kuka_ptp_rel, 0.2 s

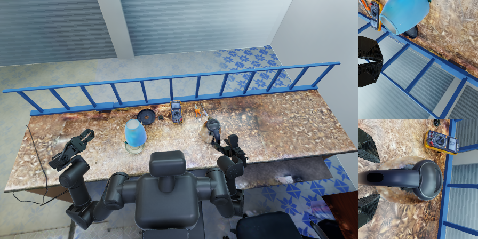R joints 14 -18 -22 -158 50 89 90, 342 -344 172, 73 21 -64, 28 -96 0, 56. L joints 13 32 64 -145 174 -33 86, 359 440 349, 85 -23 -47, 52 53 67, 0. Camera -157 -43 1292, 52 -3 -85, -4 -100 0

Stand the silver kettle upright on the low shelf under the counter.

R: PTP_REL {A1 -1.04, A2 1.60, A3 1.55, A4 1.51, A5 -0.05, A6 -1.70, A7 -1.93}
R: GRIP(55.2)
